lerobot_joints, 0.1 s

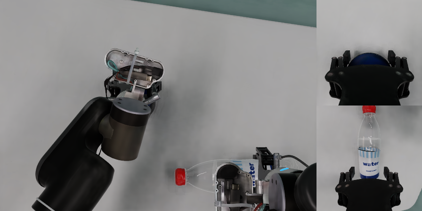R joints 72 46 -84 -108 -12 57 66, 440 -146 96, 31 3 -95, 95 8 31, 68. L joints -40 3 37 -60 -42 48 36, 635 97 33, 67 6 -74, 8 -100 -1, 69. Camera 252 11 820, 39 4 -92, 9 -100 -1
{"right_j1.pos": 72.2, "right_j2.pos": 46.0, "right_j3.pos": -84.3, "right_j4.pos": -107.9, "right_j5.pos": -12.1, "right_j6.pos": 56.6, "right_j7.pos": 65.8, "right_grip.pos": 98, "left_j1.pos": -39.8, "left_j2.pos": 2.9, "left_j3.pos": 36.9, "left_j4.pos": -60.4, "left_j5.pos": -42.2, "left_j6.pos": 47.6, "left_j7.pos": 35.9, "left_grip.pos": 99}

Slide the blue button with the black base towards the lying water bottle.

{"right_j1.pos": 72.2, "right_j2.pos": 46.0, "right_j3.pos": -84.3, "right_j4.pos": -107.9, "right_j5.pos": -12.1, "right_j6.pos": 56.6, "right_j7.pos": 65.8, "right_grip.pos": 99, "left_j1.pos": -35.0, "left_j2.pos": 1.9, "left_j3.pos": 36.4, "left_j4.pos": -67.0, "left_j5.pos": -42.7, "left_j6.pos": 49.4, "left_j7.pos": 40.4, "left_grip.pos": 100}
